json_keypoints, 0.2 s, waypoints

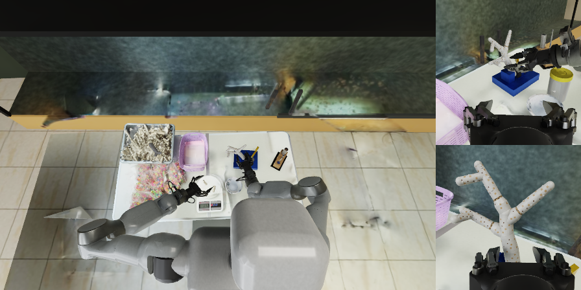R 594 -76 103, 91 21 -37, 31 -92 23, 59. L 380 134 187, 57 -68 -47, -76 -65 0, 88. Camera 30 57 1448, 42 2 -91, 1 -100 -1
{"right": {"points": [485.3, -101.6, 147.5, 581.6, -39.6, 94.2, 606.3, -112.8, 112.7]}, "left": {"points": [311.7, 215.5, 242.4, 339.1, 99.4, 186.7, 421.6, 169.6, 186.3]}}

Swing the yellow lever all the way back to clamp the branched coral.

{"right": {"points": [475.0, -102.0, 153.1, 571.1, -39.6, 99.5, 596.0, -113.2, 118.1]}, "left": {"points": [311.7, 215.5, 242.3, 338.7, 99.0, 186.8, 422.0, 169.9, 186.3]}}
